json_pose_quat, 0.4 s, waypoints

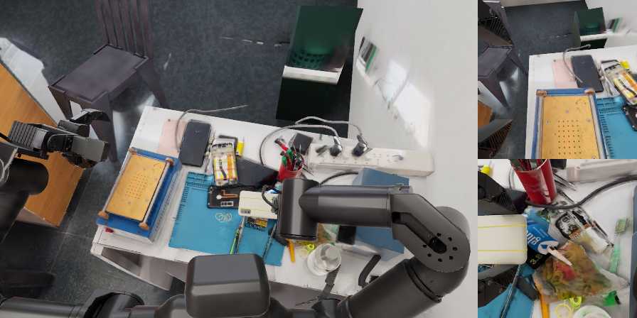R 340 -154 85, 29 2 -96, -95 9 -29, 75. L 481 356 240, 46 -20 -86, -83 25 -50, 103. Camera 16 -36 1093, 43 2 -90, 2 -100 -1
{"right": {"position": [0.340, -0.154, 0.085], "rotation": [0.116, -0.669, 0.729, -0.093], "gripper": 0.075}, "left": {"position": [0.481, 0.356, 0.240], "rotation": [0.133, -0.570, 0.780, -0.224], "gripper": 0.103}}

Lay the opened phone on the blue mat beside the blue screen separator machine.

{"right": {"position": [0.340, -0.154, 0.086], "gripper": 0.055}, "left": {"position": [0.494, 0.203, 0.202], "rotation": [0.124, -0.357, 0.914, -0.149]}}
